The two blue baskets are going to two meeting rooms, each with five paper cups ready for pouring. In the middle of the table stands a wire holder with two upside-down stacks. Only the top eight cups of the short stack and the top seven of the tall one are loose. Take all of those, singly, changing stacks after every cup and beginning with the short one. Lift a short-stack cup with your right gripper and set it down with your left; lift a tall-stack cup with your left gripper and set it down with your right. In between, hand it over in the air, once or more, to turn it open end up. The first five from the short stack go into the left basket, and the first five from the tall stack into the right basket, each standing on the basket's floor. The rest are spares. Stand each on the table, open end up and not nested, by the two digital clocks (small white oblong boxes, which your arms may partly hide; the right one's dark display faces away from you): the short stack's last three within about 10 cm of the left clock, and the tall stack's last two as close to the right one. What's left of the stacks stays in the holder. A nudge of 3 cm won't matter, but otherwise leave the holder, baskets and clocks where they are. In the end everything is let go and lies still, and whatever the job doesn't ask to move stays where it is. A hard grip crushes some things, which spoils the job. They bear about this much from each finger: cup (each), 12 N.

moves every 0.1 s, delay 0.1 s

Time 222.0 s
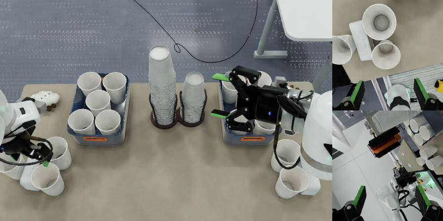C556 R525652366414526543500585448089e617627229 L404706346502600498598498479089e398625229

hold
hold
hold
hold
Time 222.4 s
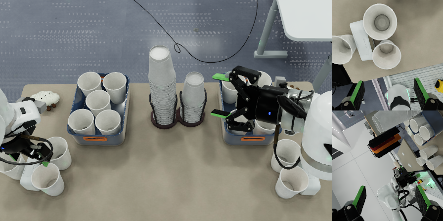C556 R525652366414526543500585448089e617627229 L403706346502600498598498479089e399625229

hold
hold
hold
hold
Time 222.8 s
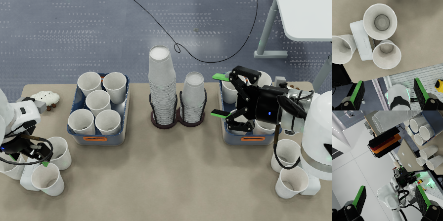C556 R525652366414526543500585448089e617627229 L403706346501600498598498479089e399625229

hold
hold
hold
hold
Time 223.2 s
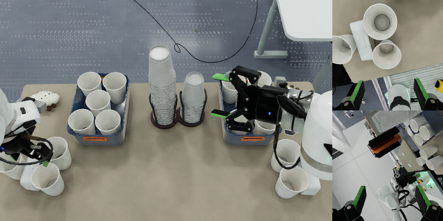C556 R525652366414526543500585448089e617627229 L403706346501600498598498479089e399625229

done
